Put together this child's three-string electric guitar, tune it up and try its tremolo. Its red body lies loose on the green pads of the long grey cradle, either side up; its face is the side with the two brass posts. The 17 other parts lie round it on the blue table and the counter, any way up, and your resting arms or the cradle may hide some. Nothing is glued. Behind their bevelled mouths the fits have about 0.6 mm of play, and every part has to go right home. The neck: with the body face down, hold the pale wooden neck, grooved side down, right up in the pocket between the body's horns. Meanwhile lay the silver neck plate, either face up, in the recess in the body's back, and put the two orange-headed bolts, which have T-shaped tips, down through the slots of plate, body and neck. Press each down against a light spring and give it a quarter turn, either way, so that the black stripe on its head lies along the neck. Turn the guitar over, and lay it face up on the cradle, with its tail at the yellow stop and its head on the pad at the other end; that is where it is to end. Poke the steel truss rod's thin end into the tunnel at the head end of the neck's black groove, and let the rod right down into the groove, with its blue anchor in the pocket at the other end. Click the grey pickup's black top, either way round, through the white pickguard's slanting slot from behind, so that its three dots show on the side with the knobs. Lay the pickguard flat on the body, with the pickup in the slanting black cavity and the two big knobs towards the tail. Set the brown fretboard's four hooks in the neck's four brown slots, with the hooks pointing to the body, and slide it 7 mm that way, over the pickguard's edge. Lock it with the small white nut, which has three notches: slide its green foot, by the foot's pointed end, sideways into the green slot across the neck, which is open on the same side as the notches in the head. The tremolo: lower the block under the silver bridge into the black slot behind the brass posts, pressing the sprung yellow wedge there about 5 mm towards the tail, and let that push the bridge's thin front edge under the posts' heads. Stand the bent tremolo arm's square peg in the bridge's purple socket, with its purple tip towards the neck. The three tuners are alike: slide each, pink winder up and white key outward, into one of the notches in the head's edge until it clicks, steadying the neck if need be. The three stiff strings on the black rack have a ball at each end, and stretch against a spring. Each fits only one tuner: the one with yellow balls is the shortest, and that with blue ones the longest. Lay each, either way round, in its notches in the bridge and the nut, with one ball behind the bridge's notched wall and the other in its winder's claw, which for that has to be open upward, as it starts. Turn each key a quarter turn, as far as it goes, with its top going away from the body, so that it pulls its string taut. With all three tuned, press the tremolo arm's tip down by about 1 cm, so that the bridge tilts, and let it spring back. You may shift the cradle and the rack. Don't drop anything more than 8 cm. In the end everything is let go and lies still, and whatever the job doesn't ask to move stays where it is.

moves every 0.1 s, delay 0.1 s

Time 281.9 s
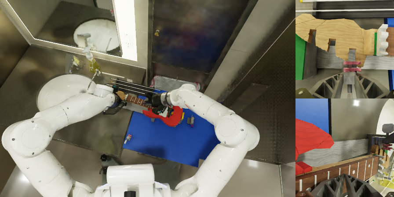C563 R497747366430569519432428515000e574649295 L462749367509593535596501474014e411640288

R471493529506492492500 L493502486
R473493530507492492500 L492502487499501501490
R482493519504495496500 L493502491e490504497
R485495517503496497500 L493503492e489505497
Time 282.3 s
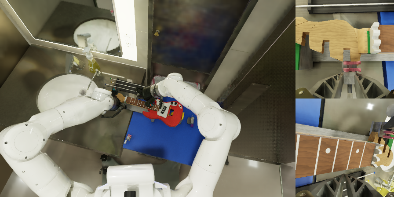C563 R488746375437576516423436502000e561650302 L462748363511593535596499472014e408639285

R484497518504496496500 L493504490499501501490
R481495516504495497500 L492504490
R490499509502497500500e494509506 L493503494
R495503505 L494503496
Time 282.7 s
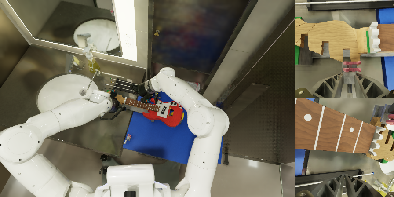C563 R483747380441579515419441495000e554652305 L461748361512593535596499470014e405640284

R496503501 L494503497
R494500500 L494504497
R493497497 L494504497
R493495495 L494504497
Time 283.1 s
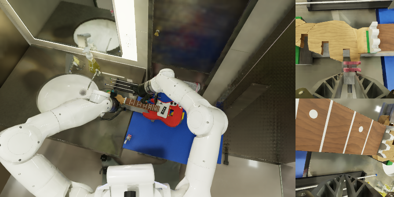C563 R483750380442580516419442495000e555654306 L461748361512593535595499470014e405640284

R494493495 L495503498
R494493496 L497501499
R494493498 L498501499
R494493498
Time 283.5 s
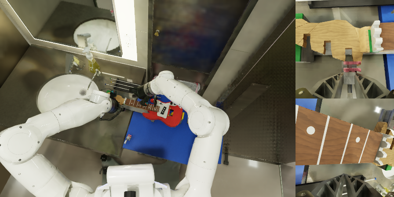C563 R482751377441580515419441494000e555653305 L460749360511593535596500471014e405640284

R494493498
R495493498
R496493501
R496493502
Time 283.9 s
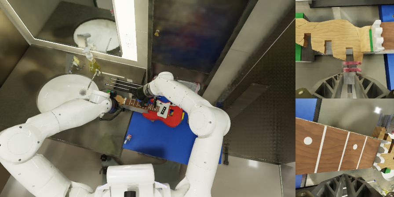C563 R482750376441580515419441494000e556652304 L460749360511593534596500471014e405640284

R496493502
R496493503
R496493503
R496495502
R497497501
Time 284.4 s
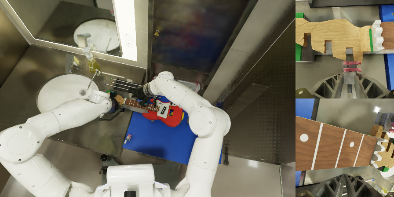C563 R481749376441579516420441494000e556652304 L460749360511593534596500471014e405640284

R499498500
hold
hold
hold
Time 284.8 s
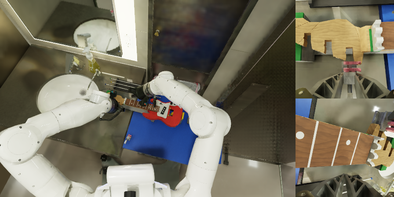C563 R481749377440579516420440494000e556651304 L460749360511593534596500471014e405640284

hold
L501500501500499500490
L503500502500497499490
L504499505
L503499507
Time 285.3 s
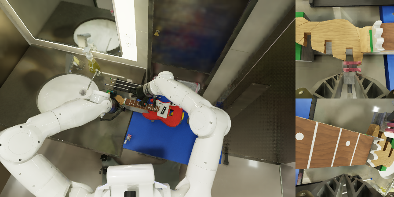C563 R481749377440579516420440494000e556651304 L460749360511593535596499473014e405640284

L503500508
L503500508
L502500506
L503499506
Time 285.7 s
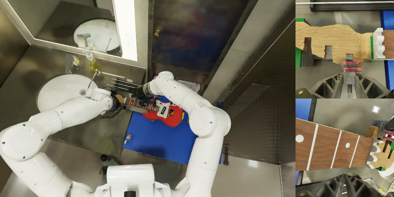C563 R481749377440579516420440494000e556651304 L461749363511593535596499473014e407641286

L503499507
L503499506e498507505
L501500503e497506503
hold
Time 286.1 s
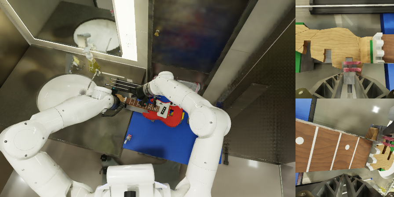C563 R481749377440579516420440494000e556651304 L461749365510593534596499473014e407642287

hold
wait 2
L501499504
L502499507500500501490
L502499508
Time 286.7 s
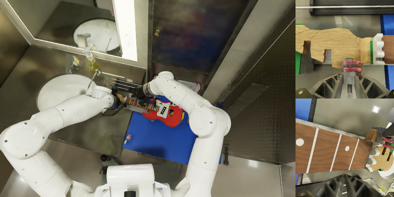C563 R481749377440579516420440494000e556651304 L462749366510593535596499473014e407642287

L502499508
L502500505
L502499505500501500490
L502499507
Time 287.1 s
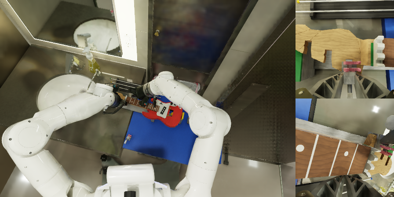C563 R481749377440579516420440494000e556651304 L462749368510593534596500473014e409643289

L502499506
L501499503
hold
hold
